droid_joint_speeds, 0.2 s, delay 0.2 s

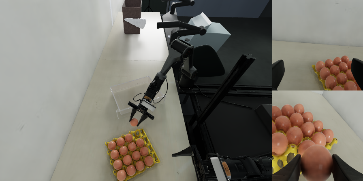R joints 38 118 -53 -32 -43 -6, 353 67 109, 47 80 -37, 87 -35 36, 42. L joints 6 1 1 -1 10 -2, 185 309 224, 99 8 -12, 9 -99 5, 98. Camera 330 399 736, 3 -66 -75, -100 -5 0

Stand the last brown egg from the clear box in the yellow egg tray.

[0.00, 0.35, -0.16, -0.16, -0.44, 0.48, 0.68, 0.00, 0.00, 0.00, 0.00, 0.00, 0.00, 0.00]
